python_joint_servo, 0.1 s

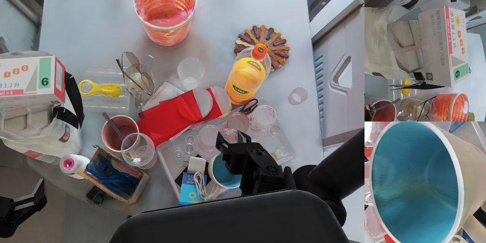R joints -72 -37 151 -127 90 57 69, 289 -120 106, 65 13 -74, 5 97 22, 42. L joints 61 13 43 -158 29 46 -24, 250 337 258, 77 -20 -60, -25 -97 0, 107. Camera 159 20 898, 23 -3 -97, -14 -99 0
right.servo_j([-1.260, -0.644, 2.627, -2.225, 1.569, 0.994, 1.196])
right.gripper.move(0.042)
left.servo_j([1.058, 0.229, 0.745, -2.752, 0.499, 0.802, -0.422])
left.gripper.move(0.107)

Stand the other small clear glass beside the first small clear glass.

right.servo_j([-1.293, -0.659, 2.632, -2.261, 1.569, 0.982, 1.207])
right.gripper.move(0.033)
